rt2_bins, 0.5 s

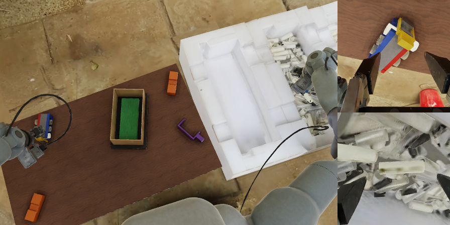R 453 -712 155, 13 -23 -96, 87 50 0, 90. L 519 388 253, 33 1 -94, -30 95 -10, 58. Camera 98 -5 1447, 29 -9 -95, -29 -96 0

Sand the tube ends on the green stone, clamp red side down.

0 128 128 128 128 128 128 28 129 127 125 142 107 62 109
